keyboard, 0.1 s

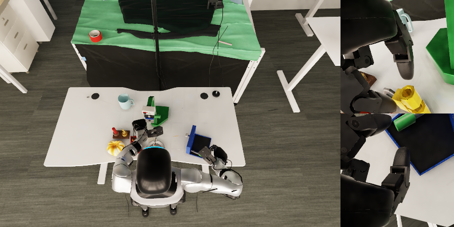R 217 1105 368, -48 85 20, 39 0 92, 33, tips 2 61 132, 1 104 127, -44 44 62. L -163 1110 522, -8 100 1, 4 2 -100, 34, tips 16 -60 131, 15 -99 133, -33 -36 59. Camera 1157, 0 86 50, 100 0 0

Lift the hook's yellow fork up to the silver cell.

R> a1 s1 e1 z6 L> a1 f3 z7
